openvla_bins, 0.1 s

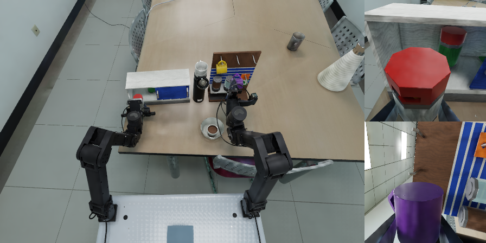R 231 -169 887, 10 -94 32, 10 33 94, 46. L -225 -91 1034, -5 -74 67, 100 -6 1, 44. Camera 921, -2 -50 -87

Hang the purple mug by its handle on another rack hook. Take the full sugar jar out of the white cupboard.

130 122 131 130 127 131 97 128 128 128 128 128 128 94
